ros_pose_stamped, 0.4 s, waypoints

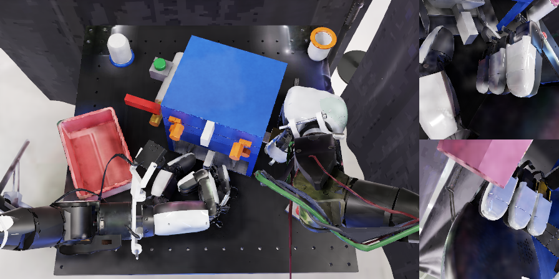R 445 -134 54, 24 55 -80, -92 40 0, 24, tips 33 93 70, 33 44 76, 25 75 6, 39 75 -6, 52 74 -22. L 402 -11 25, 81 -36 -47, -36 -93 9, 38, tips 23 -99 69, 21 -35 73, 23 -72 9, 39 -70 -3, 56 -67 -12. Camera 149 -8 721, 40 -1 -92, 0 -100 1
right_pose: {position: {x: 0.4451, y: -0.1342, z: 0.0545}, orientation: {x: -0.522, y: 0.792, z: 0.173, w: 0.265}}
right_gripper: {position: 0.0236}
right_thumb: {thumb_x: 0.0329, thumb_y: 0.0934, thumb_z: 0.0702}
right_index: {index_x: 0.0333, index_y: 0.0445, index_z: 0.0763}
right_middle: {middle_x: 0.0246, middle_y: 0.0747, middle_z: 0.0062}
right_ring: {ring_x: 0.0394, ring_y: 0.0750, ring_z: -0.0060}
right_little: {little_x: 0.0522, little_y: 0.0741, little_z: -0.0224}
left_pose: {position: {x: 0.4023, y: -0.0106, z: 0.0249}, orientation: {x: 0.846, y: -0.133, z: 0.499, w: 0.133}}
left_gripper: {position: 0.0384}
left_thumb: {thumb_x: 0.0229, thumb_y: -0.0988, thumb_z: 0.0695}
left_index: {index_x: 0.0214, index_y: -0.0345, index_z: 0.0727}
left_middle: {middle_x: 0.0227, middle_y: -0.0721, middle_z: 0.0088}
left_ring: {ring_x: 0.0391, ring_y: -0.0704, ring_z: -0.0033}
left_little: {little_x: 0.0558, little_y: -0.0670, little_z: -0.0121}

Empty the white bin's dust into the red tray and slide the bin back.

right_pose: {position: {x: 0.4451, y: -0.1342, z: 0.0545}, orientation: {x: -0.522, y: 0.790, z: 0.176, w: 0.269}}
right_gripper: {position: 0.0000}
left_pose: {position: {x: 0.4076, y: -0.0153, z: 0.0227}, orientation: {x: 0.843, y: -0.133, z: 0.501, w: 0.141}}
left_gripper: {position: 0.0356}
left_thumb: {thumb_x: 0.0229, thumb_y: -0.0992, thumb_z: 0.0696}
left_index: {index_x: 0.0213, index_y: -0.0342, index_z: 0.0728}
